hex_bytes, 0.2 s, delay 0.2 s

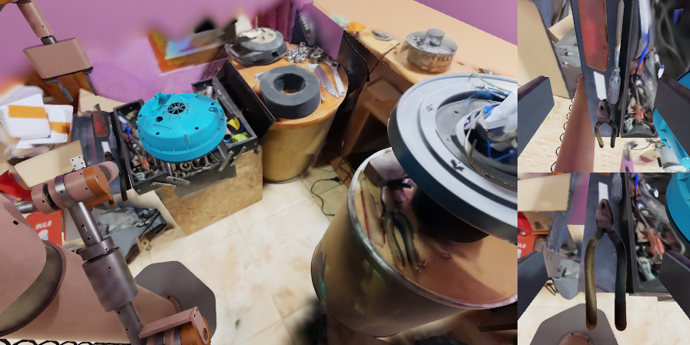R -457 556 392, -34 68 65, 88 -1 47, 78. L -598 522 693, 10 97 -23, 91 0 41, 70. Camera 653, -2 82 58, 100 2 0

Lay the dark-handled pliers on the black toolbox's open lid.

80180B8008088198050018008008008008008001A4
